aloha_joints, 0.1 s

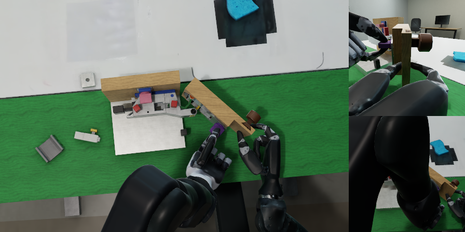R joints -5 -25 38 -20 25 8 -54, 415 -143 85, 71 71 0, 71 -71 0, 12, tips 6 99 171, 9 132 184, -6 94 121, -25 98 124, -43 98 120. L joints -123 -5 -134 -19 95 -23 -19, 413 -79 111, 90 -44 -4, -1 9 -100, 10, tips 5 121 161, 5 157 166, 14 113 108, 34 116 106, 51 119 104. Camera 306 23 1218, 13 -1 -99, -5 -100 0
[-2.144, -0.082, -2.343, -0.323, 1.650, -0.396, -0.337, 0.10, 0.005, 0.121, 0.161, 0.005, 0.157, 0.166, 0.014, 0.113, 0.108, 0.034, 0.116, 0.106, 0.051, 0.119, 0.104, -0.094, -0.438, 0.665, -0.348, 0.436, 0.134, -0.936, 0.13, 0.006, 0.099, 0.171, 0.009, 0.132, 0.184, -0.006, 0.094, 0.121, -0.025, 0.098, 0.124, -0.043, 0.098, 0.120]

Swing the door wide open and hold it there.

[-2.144, -0.082, -2.343, -0.323, 1.650, -0.396, -0.337, 0.00, 0.005, 0.120, 0.161, 0.005, 0.157, 0.166, 0.014, 0.113, 0.108, 0.034, 0.116, 0.106, 0.051, 0.119, 0.104, -0.095, -0.438, 0.665, -0.348, 0.436, 0.135, -0.936, 0.00, 0.006, 0.099, 0.171, 0.009, 0.132, 0.184, -0.006, 0.094, 0.121, -0.025, 0.098, 0.124, -0.043, 0.098, 0.120]
